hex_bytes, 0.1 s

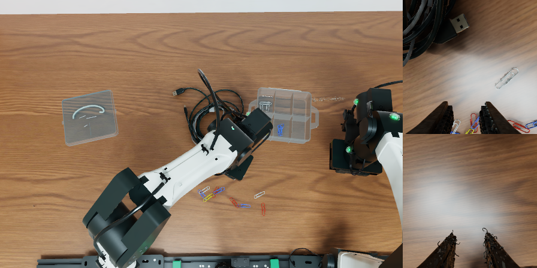R 305 785 194, 0 100 -2, 99 0 -14, 17. L 34 833 214, -1 100 9, 87 5 -49, 17. Camera 897, -3 94 34, 100 3 0

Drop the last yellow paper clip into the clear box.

800800800800800800CA775F7F08307FF7DD865C94
